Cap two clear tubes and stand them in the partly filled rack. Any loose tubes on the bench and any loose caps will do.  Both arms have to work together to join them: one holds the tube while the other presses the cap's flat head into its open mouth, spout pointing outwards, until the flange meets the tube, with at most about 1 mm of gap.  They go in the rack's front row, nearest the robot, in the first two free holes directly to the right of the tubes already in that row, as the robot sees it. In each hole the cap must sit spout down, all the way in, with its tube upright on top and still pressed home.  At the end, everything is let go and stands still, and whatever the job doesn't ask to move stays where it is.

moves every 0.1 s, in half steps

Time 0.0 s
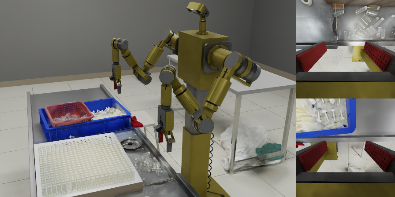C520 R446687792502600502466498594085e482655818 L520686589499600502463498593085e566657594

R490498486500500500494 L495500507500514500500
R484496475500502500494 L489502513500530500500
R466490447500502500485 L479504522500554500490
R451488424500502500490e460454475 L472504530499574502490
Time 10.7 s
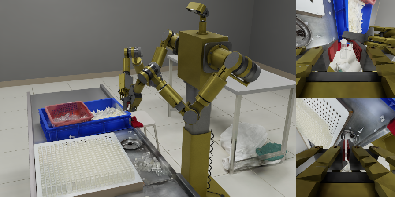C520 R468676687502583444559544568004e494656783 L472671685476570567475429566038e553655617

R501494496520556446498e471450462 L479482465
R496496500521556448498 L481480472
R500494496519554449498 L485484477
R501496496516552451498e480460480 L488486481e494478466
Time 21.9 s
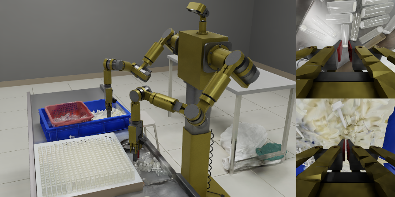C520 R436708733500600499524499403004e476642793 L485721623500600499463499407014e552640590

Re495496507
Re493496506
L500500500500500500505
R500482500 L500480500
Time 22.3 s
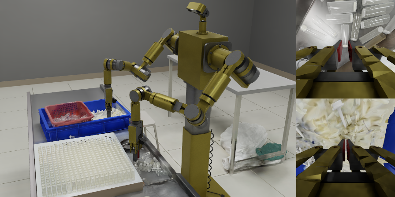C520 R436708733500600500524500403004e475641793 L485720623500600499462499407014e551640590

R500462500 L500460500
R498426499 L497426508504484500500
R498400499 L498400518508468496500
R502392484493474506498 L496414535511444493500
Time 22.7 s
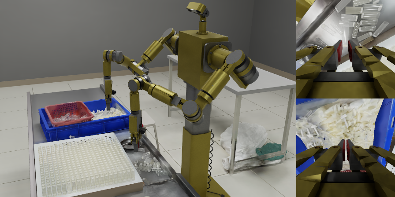C520 R436692733499600499527500404004e472636792 L485705626502600503481504402014e548636590

R507394470489448513498 L495436547514422490500
R509426465487434517498 L498454551517416489500
R510456461484424520498 L498464551519416490500
R512474462484420520498 L498468551519418490500
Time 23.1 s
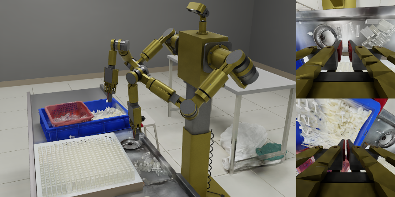C520 R439677724490598485573497431004e469632795 L485695636503598518545515412014e546637595

R514484462486420520498 L498468551517418487500
R514492462486422520498 L498470551516418485500
R514494462486422520498 L498472551516418485500
R514496462487422523498e504520529 L500472551518418481500
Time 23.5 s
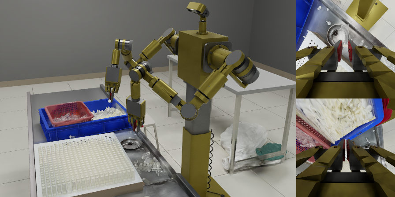C520 R442675715489594468599508487004e468634804 L484688647499595531590514460014e548643601

R515496461488422527498e506520524 L500474551518420479500
R516496457487424529498 L498476552519422477500
R515498459488426532498 L500478553520422473500
R518500458489428536498 L500478553522422470500
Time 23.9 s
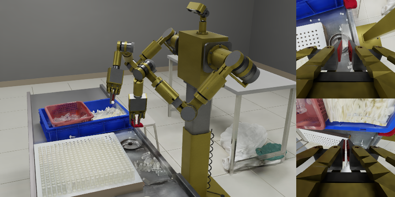C520 R446673705490587453585533542004e469637809 L484683658494590542598496522014e549649611

R518500458488428538498 L499480555523424468500
R517502455487430542498e513526517 L499482555523426466500e509518522
R515502454486434544498e518532515 L501484554527428463500e513518511
R522504453485434546498 L502486548527430461500
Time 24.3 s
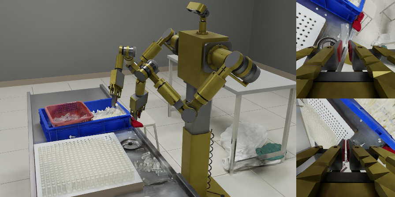C520 R450673695491578438537560571004e470641814 L484680669490584554565464567014e551653618

R519502454485434548498 L500486553527428461500
R522506457485438546498 L499488555527428461500e524530532
R526506458485440546498e517526506 L497488559529430462500e530532524
R539510476491462529498e525538494 L493494559527434463500
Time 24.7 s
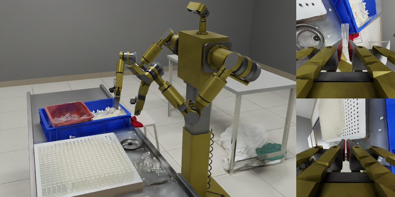C520 R455674686496569428480570568004e472645818 L483677680481576563507437578014e556660626

R551510489497484509498 L487494570527438463500
R541504498499494504498 L486498561520458473500e516514527
R526502505 L484502549512478485500e507508492
R511500504e515520495 L492506521505490493500
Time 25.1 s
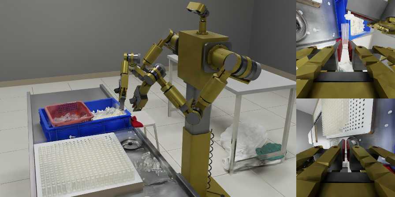C520 R462675686497568427475570566004e475649817 L480676692475571566476430567014e559663633

Re514516492 L500502506
R503498497
hold
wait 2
R505506498501496498498
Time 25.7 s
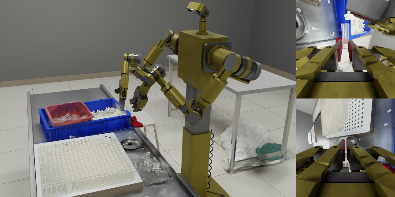C520 R462675686498568427475570567004e477651816 L480677692476571566475430566014e559663633

R511514493501492496498
R515510499
R518502504e517520495
R517500506e521524495
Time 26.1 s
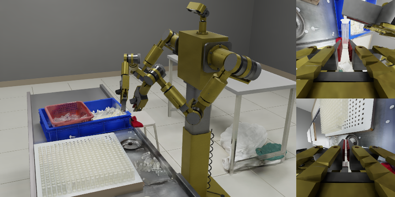C520 R465676686500569427474570566004e478652816 L480677693476571566475429566014e559663633

R518500504
R511500504
hold
hold
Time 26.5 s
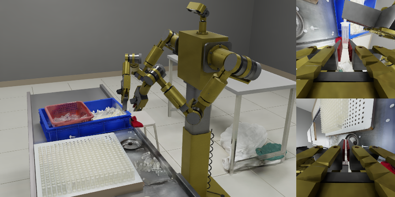C520 R466676687500568427474570566004e479654816 L481677693476571567475429566014e559663633

hold
L499500497500500500526
L499500497500500500526
L498500499500500500520e498498471
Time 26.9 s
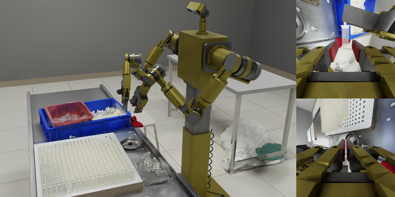C520 R467676687500568427474570566004e479654815 L480677693476570567475429566036e559663633

Le497498473
R498500499503510491498 L498500493
R498500499506520483498 L494496493
R501498498509534469498e516510451 L490492488e488486451
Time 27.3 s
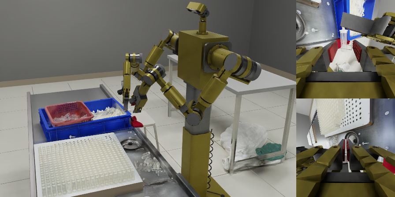C520 R467677687500571430489570571004e480654812 L479675692475570567475429565037e558662628

R501498498515546454498e516506433 L487488483e486482435
R502496494517554449498 L481488472
R500494496519556447498 L476484472
R501496496519556447498 L472480466e476466449
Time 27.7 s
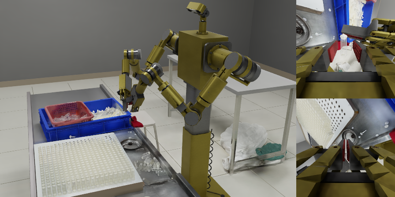C520 R467677687502580441546552572004e482652797 L475672687475570567475429566037e555657619

R502494494519558447498 L469478463e477460440
R502494494520556446498 L471480462
R502494494518556445498e489462460 L475480469
R501496496517554449498e483462477 L477484475
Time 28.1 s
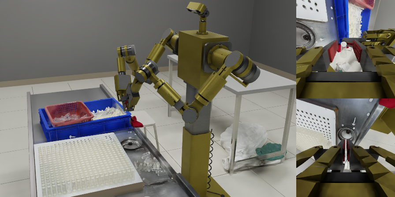C520 R467677687513585450587514547004e482646786 L469668680475570567475429566037e551651611

R498498499517550453498 L482486479e488474470
R496496499512538466498 L488490487e492478469
R499496497508524477498 L492496488
R500498500504510489498e481482510 L496498494
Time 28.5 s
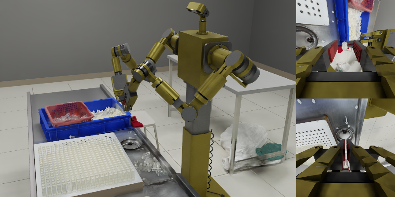C520 R467676686522585452596489524004e481642783 L467667677475570567475429566037e549648607

R501498498e481488516
R494502504
hold
hold
hold
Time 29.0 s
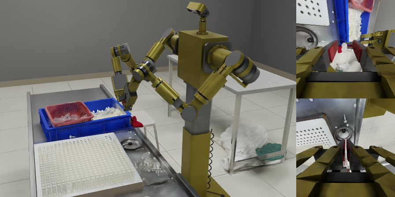C520 R468676686522585452596488524004e479641784 L467667677475570567475429566037e549647607

L505498498500500500487
L509496493500500500487
L506498496500500500477
L500500500500500500488
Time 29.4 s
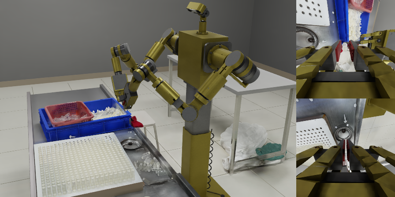C520 R468676686522585452596488524004e479641784 L467666676475570567476429566017e549647606

L499502502500500500492
Le500494487
Le501494485
hold
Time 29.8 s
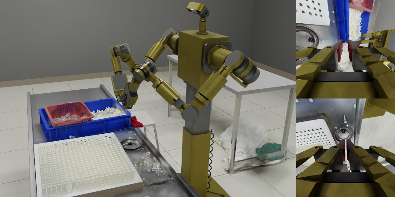C520 R468676686522585453596488524004e479641784 L467667676475570567475429566014e550647604

hold
hold
R500500500500500500519
R500500500500500500519
R500500500500500500517
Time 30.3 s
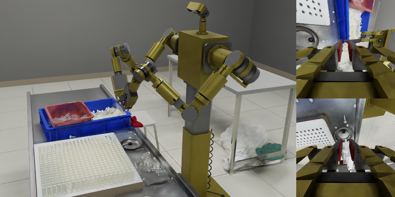C520 R468676686522585453596488524019e479641784 L467667676475570567475429566014e550647604

R500500500500500500505e489494513
R497486508e480484520
R491474518
R484456539 L496504494495510502500
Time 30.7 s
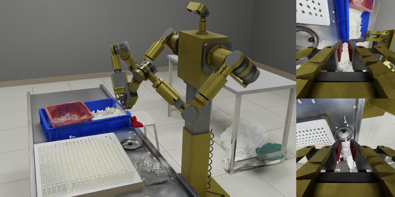C520 R467672689522585453596488524021e476638788 L467667676476571567477429567014e549646604

R480442559 L492506486489520507500
R476458583e471492560 L483508472480538514500
R478478601e479508575 L477512464472554519500
R478492605 L472512455468562522500
